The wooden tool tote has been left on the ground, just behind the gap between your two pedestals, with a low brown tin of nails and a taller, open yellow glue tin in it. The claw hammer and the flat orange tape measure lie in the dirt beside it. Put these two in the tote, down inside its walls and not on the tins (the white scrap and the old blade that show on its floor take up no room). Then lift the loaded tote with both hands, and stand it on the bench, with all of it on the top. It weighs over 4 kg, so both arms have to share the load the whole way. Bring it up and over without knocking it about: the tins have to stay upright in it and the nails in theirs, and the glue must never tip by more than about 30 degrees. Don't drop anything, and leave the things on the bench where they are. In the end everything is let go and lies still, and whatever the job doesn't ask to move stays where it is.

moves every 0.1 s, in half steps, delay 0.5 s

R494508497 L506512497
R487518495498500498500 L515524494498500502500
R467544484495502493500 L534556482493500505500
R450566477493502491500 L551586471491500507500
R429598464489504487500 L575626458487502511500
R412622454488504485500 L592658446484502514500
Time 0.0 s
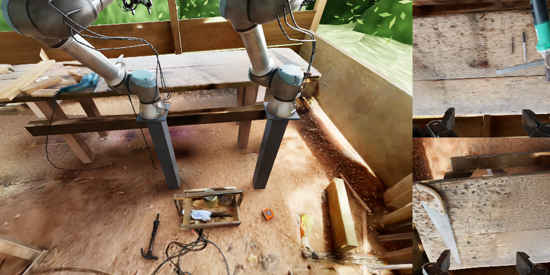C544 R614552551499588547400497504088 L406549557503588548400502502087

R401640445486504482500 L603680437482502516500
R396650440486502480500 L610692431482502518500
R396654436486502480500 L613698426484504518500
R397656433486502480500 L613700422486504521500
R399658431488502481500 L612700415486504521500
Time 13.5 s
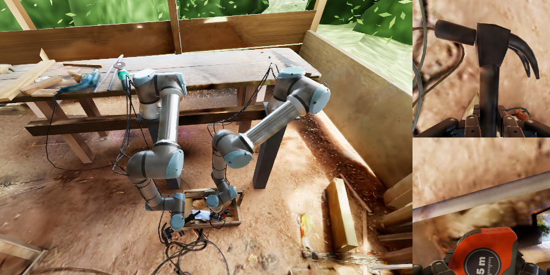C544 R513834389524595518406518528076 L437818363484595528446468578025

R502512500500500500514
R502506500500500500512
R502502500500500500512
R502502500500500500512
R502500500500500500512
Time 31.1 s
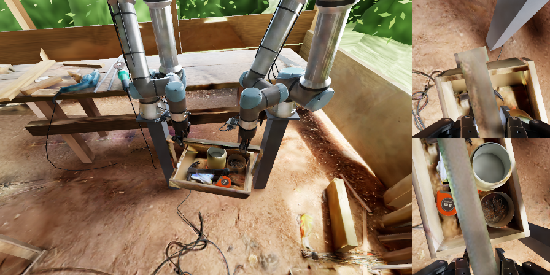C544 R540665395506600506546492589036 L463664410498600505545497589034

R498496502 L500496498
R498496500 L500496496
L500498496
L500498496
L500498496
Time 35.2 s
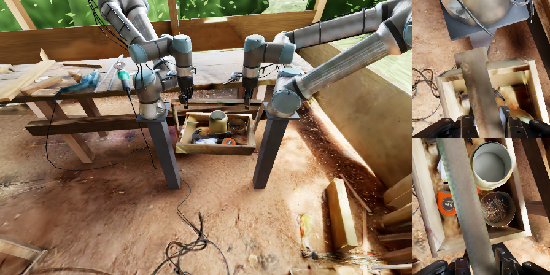C544 R547635445505600505533494594036 L469633449497600503533499594034

R505412587502492502490 L507414569500494498490
R504406589502494502490 L506408571500494498490
R504402589502494502490 L506404573500494500490
R502398591500494502490 L506400575500494500490
R502394593500494502490 L504396577500494500490
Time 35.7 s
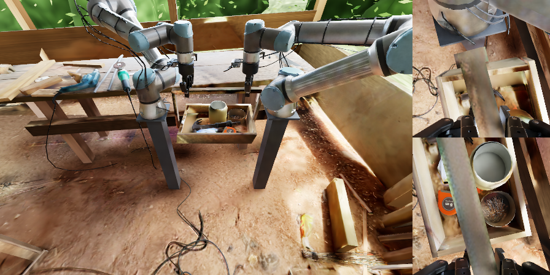C544 R549623459505600505529494596035 L470621460497600502529499596034

R502388595500494500490 L503392581500494500490
R501382599502494500490 L503388583502494500490
R501378601 L503382587502494500490
R501374605502494502490 L504378591
R500374609 L504376597
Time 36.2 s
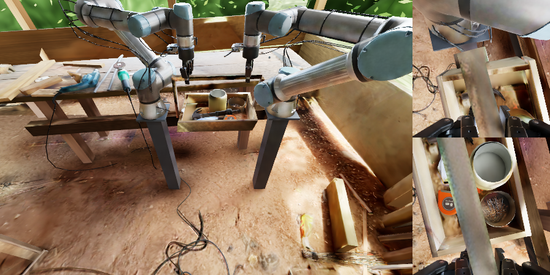C544 R550609472504600505526494596035 L471608470497600502526499597034

R500372611 L503376601500496500490
R500374615 L501378607
R499376617 L500380613
R499382621 L501386621
R499388625 L500392627
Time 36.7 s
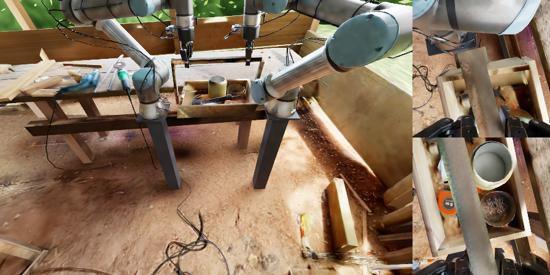C544 R550592487505600505523494597035 L472590483497600502523499597034

R498400629502504500490 L499404637502502498490
R498410631 L501414643502504498490
R498424635502506500490 L500428651502506498490
R499436637502508502490 L501438655502508500490
R499452639502508502490 L501452661500508500490
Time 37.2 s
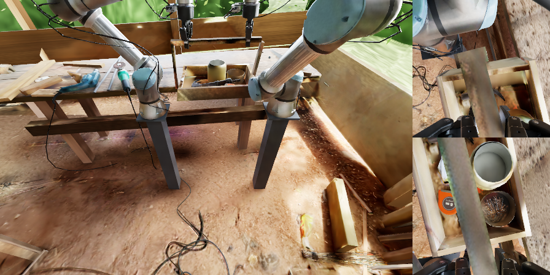C544 R551574504504600505522495597035 L472573499496600501522500597034

R501462641502508502490 L503464663500508500490
R500474645502508502490 L502478667500508500490
R500484647502508502490 L502488667502508498490
R500496651502506502490 L504500667502506498490
R500504653502506502490 L504508667
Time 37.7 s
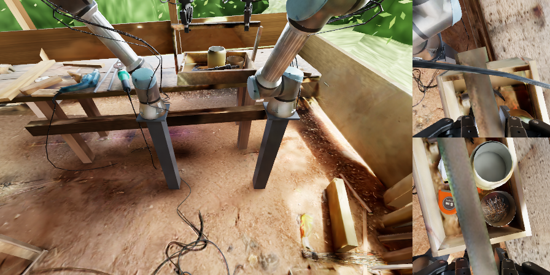C544 R551563523505600504525495597035 L472561521496600502525499597034

R501514657 L504516665
R501520661504500502490 L504522663
R503526663504496502490 L505528655502498500490
R503530663504494502490 L504534647500494500490
R503538661502490502490 L506540635500490500490
